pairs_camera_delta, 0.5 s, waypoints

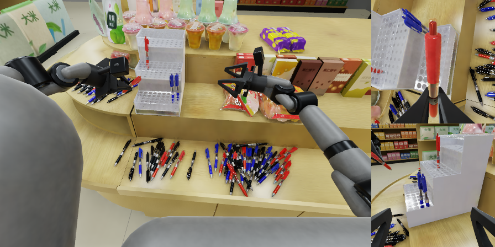R 135 -164 631, -92 -27 27, 38 -65 66, 89. L -184 -120 586, 59 8 80, 10 98 -17, 10. Base. Camera 661, 0 -70 -72

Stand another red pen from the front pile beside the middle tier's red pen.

R: position x=+0 y=+0 z=+0 | L: position x=-9 y=-103 z=+4 rotation rx=-3.7 ry=+0.8 rz=-31.8 grip=-10 | base forward=+0 left=+0 turn_left=+0.0
